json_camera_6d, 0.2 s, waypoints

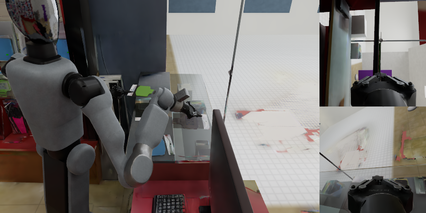R 213 47 1309, 69 29 66, 19 81 -55, 0. L -190 -100 1765, 99 -6 12, 1 -87 -49, 2. Camera 765, 0 -88 -48
{"right": {"position": [0.213, 0.047, 1.309], "rotation": [0.699, -0.506, -0.506, 0.187, 0.811, -0.554], "gripper": 0.000}, "left": {"position": [-0.190, -0.100, 1.765], "rotation": [-0.135, -0.492, 0.860, 0.010, -0.869, -0.495], "gripper": 0.002}}

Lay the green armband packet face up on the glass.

{"right": {"position": [0.213, 0.047, 1.309], "rotation": [0.698, -0.507, -0.506, 0.187, 0.811, -0.554], "gripper": 0.000}, "left": {"position": [-0.178, -0.117, 1.753], "rotation": [-0.128, -0.547, 0.827, 0.011, -0.835, -0.550], "gripper": 0.000}}
